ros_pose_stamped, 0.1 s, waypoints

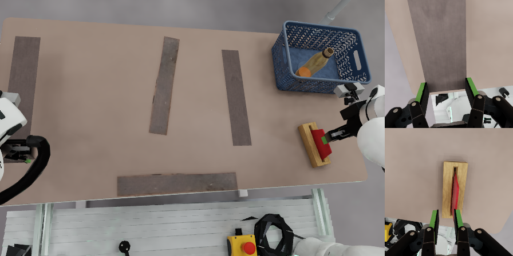R 364 -391 122, 0 0 -100, 25 -97 0, 29. L 313 489 103, 0 0 -100, 2 -100 0, 64. Camera 146 208 857, 31 -21 -93, -5 -98 20
right_pose: {position: {x: 0.3644, y: -0.3910, z: 0.1222}, orientation: {x: 0.992, y: 0.128, z: 0.000, w: 0.002}}
right_gripper: {position: 0.0294}
left_pose: {position: {x: 0.3134, y: 0.4893, z: 0.1031}, orientation: {x: 1.000, y: 0.011, z: 0.002, w: 0.002}}
left_gripper: {position: 0.0643}

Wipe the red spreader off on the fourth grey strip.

right_pose: {position: {x: 0.3715, y: -0.4074, z: 0.1162}, orientation: {x: 0.996, y: 0.095, z: 0.000, w: 0.002}}
right_gripper: {position: 0.0303}
left_pose: {position: {x: 0.3126, y: 0.4892, z: 0.1033}, orientation: {x: 1.000, y: 0.012, z: 0.002, w: 0.001}}
left_gripper: {position: 0.0245}
